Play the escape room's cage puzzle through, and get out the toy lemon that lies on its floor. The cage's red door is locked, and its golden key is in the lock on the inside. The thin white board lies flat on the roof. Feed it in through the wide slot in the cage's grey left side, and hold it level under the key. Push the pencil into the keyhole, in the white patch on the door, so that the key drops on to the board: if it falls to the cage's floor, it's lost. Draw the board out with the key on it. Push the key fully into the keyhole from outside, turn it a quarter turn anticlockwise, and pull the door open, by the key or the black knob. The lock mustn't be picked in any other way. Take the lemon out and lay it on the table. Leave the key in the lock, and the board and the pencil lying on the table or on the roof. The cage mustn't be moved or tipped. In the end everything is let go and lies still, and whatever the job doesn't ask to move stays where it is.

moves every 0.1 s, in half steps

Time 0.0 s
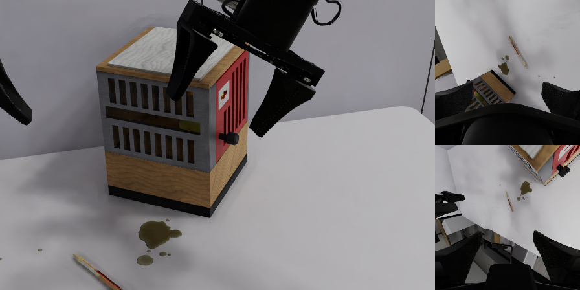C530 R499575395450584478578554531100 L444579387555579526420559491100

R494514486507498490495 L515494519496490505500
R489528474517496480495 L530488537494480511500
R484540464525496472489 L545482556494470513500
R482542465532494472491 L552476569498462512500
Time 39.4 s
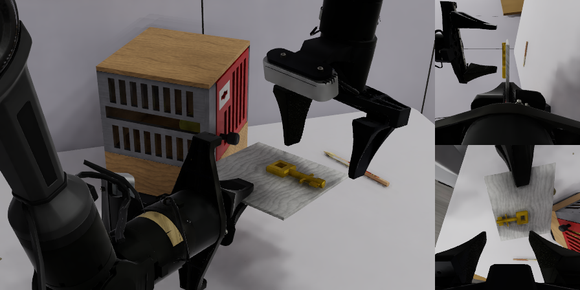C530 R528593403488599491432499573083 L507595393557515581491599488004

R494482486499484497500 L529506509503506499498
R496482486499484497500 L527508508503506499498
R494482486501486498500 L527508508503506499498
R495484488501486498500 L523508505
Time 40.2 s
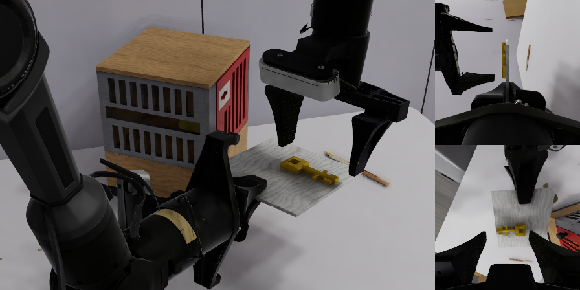C530 R527591401491599490425500567083 L510595395559513580492599490004

R499490496 L511506499
R501492498 L511506499
R501494498 L509504499
L507504498
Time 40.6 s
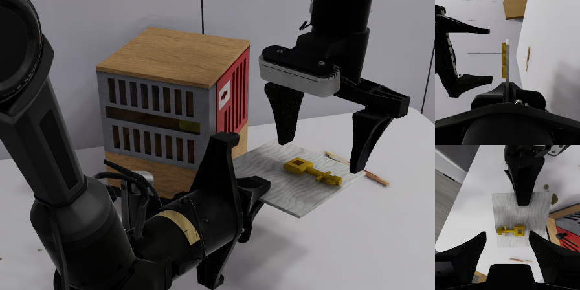C530 R527590400491599489425501566083 L511596395560513579492599490004

L503502499
hold
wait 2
R501512511502498501500
R503522518
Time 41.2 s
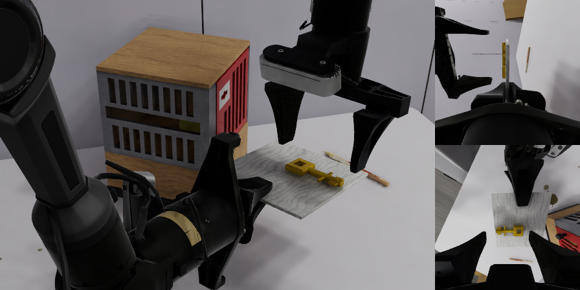C530 R527590400491599489424500565083 L512596395560513579492599490004

R503522518
R500530515
R499532508
R500534506
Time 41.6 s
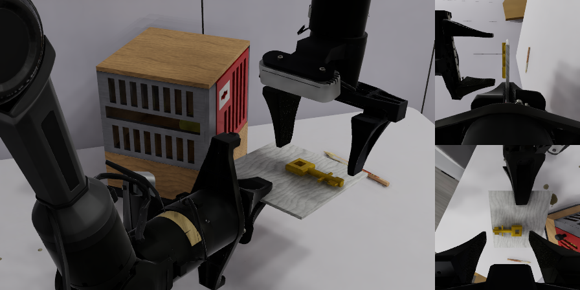C530 R526592402491599490423499564083 L512596395560513579492599490004

R501530503
R501530503
R502530501
R500532500
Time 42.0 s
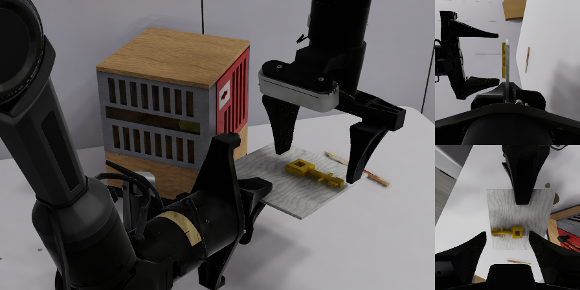C530 R526594402491599490423499564083 L512596395560513579492599490004

R500532500
R500528500
R500522500
R500518500
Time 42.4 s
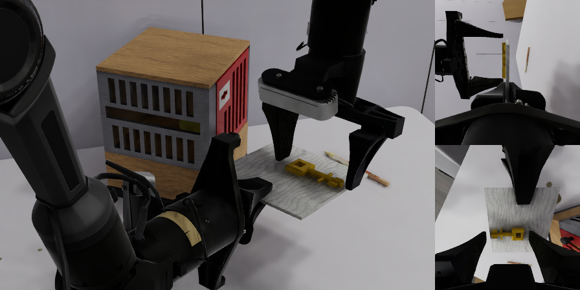C530 R526596402491599491424499564083 L512596395560513579492599490004

R502516501
R502516501
R500516500
R500514500
